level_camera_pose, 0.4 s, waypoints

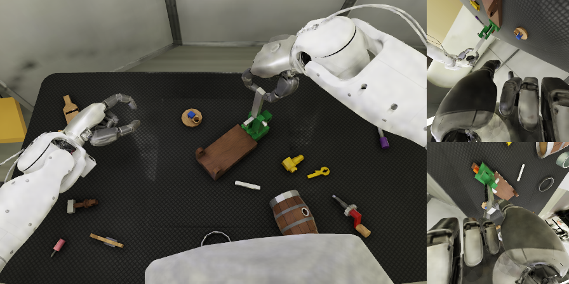R 110 570 393, -2 100 1, 64 2 -77, 18, tips -38 -84 196, -35 -107 196, -18 -77 99, 1 -78 93, 19 -85 82. L -196 637 371, 82 49 28, -31 -2 95, 34, tips -48 77 197, -46 118 198, -21 74 101, -1 77 95, 18 83 84. Camera 786, 0 91 42, 100 0 0
R528643348498600501564502423018t500500500i500500500m500500500r500500500l500500500 L451659343582549528469498595034t500500500i500500500m500500500r500500500l500500500

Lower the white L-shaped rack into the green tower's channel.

R528645348498600500565502424000t500501500i500499500 L451659343582549528469498595036
